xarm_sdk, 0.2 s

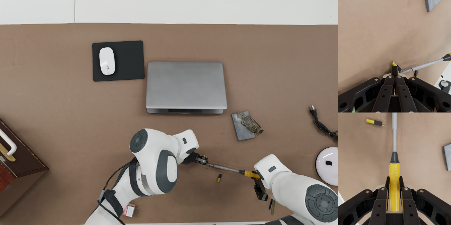R 318 -319 72, 0 -1 -100, 98 -22 0, 19. L 372 -139 13, -23 -63 -74, -25 -70 67, 0. Camera 451 4 866, 12 -2 -99, -2 -100 2
right.set_servo_cartesian([317.8, -318.8, 71.9, 179.9, 0.8, 77.5])
right.set_gripper_position(179)
left.set_servo_cartesian([372.2, -139.1, 13.3, 138.1, -0.1, -19.9])
left.set_gripper_position(2)

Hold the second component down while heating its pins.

right.set_servo_cartesian([314.8, -331.3, 84.5, 179.8, 0.9, 77.4])
right.set_gripper_position(0)
left.set_servo_cartesian([371.9, -138.3, 15.9, 138.1, 0.0, -19.9])
left.set_gripper_position(1)
